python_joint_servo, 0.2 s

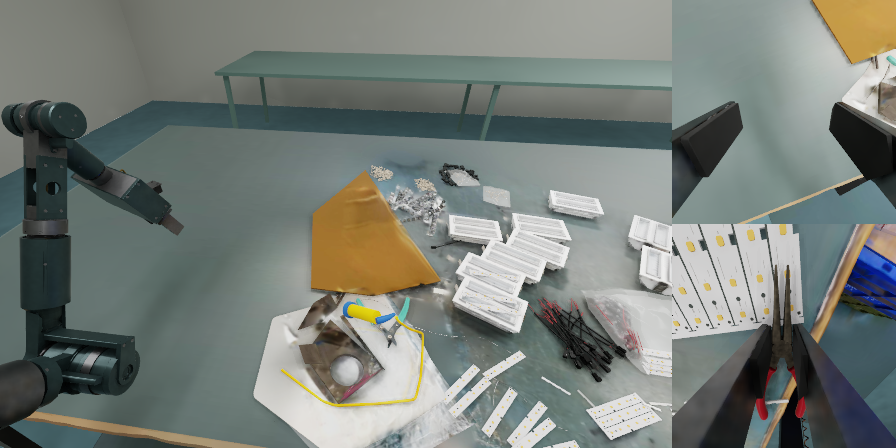R joints 53 21 -117 -75 143 39 42, 221 -833 16, 1 0 -100, -99 -15 -1, 16. L joints -136 -94 95 -101 -12 123 14, 639 374 272, 38 -20 -90, -47 -88 0, 72. Torso joints 104. Base. Camera 102 1 682, 79 1 -61, 1 -100 0
right.servo_j([0.927, 0.367, -2.049, -1.317, 2.488, 0.678, 0.735])
right.gripper.move(0.016)
left.servo_j([-2.369, -1.642, 1.654, -1.767, -0.202, 2.144, 0.237])
left.gripper.move(0.072)
torso.move(0.104)
base.move(0.000, 0.000, 0.000)

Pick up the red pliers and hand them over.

right.servo_j([1.027, 0.440, -2.148, -1.373, 2.543, 0.696, 0.724])
right.gripper.move(0.005)
left.gripper.move(0.071)
